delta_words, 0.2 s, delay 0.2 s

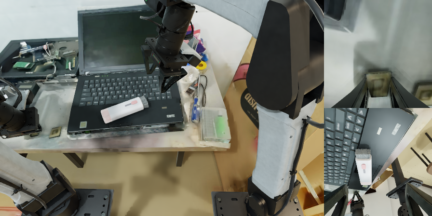R -14 396 369, -28 94 -18, 48 -2 -88, 74. L -399 553 305, -6 97 24, 97 0 23, 30. Camera 570, 0 82 57, 100 0 0

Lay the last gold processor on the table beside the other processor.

R right 0 tipaway 0 close 1 L right 0 tipaway 0 open 18
